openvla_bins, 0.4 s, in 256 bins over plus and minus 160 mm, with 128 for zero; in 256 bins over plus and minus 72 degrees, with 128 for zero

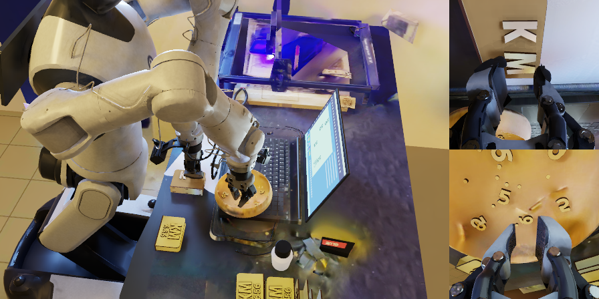R 47 145 1229, 3 71 70, 79 41 -45, 22. L -91 69 1328, 4 69 72, 12 -72 68, 28. Camera 1037, -1 -71 -70

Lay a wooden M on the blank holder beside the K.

128 128 128 128 128 128 46 129 134 135 128 128 128 38
